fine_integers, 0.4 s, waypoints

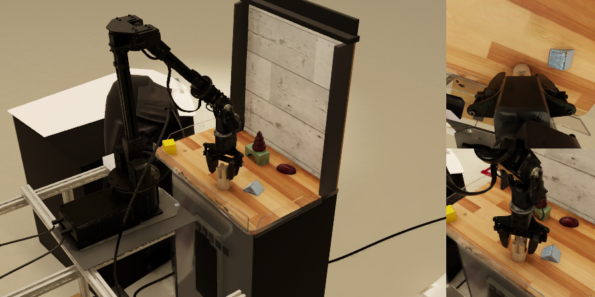R 213 -11 46, 1 -1 -100, 38 -93 1, 40. Camera -432 -883 775, 51 68 -53, 80 -60 0
21298,-1122,4615,30753,6042,129,4001

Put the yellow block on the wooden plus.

21683,1302,8398,31017,4682,-54,4474
